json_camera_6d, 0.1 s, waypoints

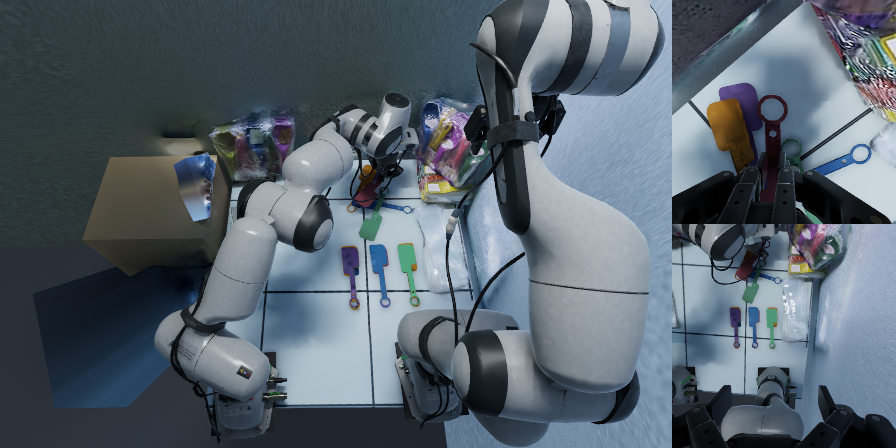R 299 -135 719, 1 48 88, 100 -7 3, 90. L 160 -164 1353, -1 48 88, 79 54 -29, 16. Camera 1183, -1 -48 -88
{"right": {"position": [0.299, -0.135, 0.719], "rotation": [-0.072, -0.874, 0.481, 0.997, -0.067, 0.029], "gripper": 0.090}, "left": {"position": [0.160, -0.164, 1.353], "rotation": [0.611, -0.693, 0.382, 0.792, 0.539, -0.287], "gripper": 0.016}}

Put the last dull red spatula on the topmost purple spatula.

{"right": {"position": [0.299, -0.135, 0.719], "rotation": [-0.074, -0.875, 0.479, 0.997, -0.071, 0.025], "gripper": 0.090}, "left": {"position": [0.159, -0.161, 1.354], "rotation": [0.600, -0.702, 0.385, 0.800, 0.525, -0.291], "gripper": 0.000}}
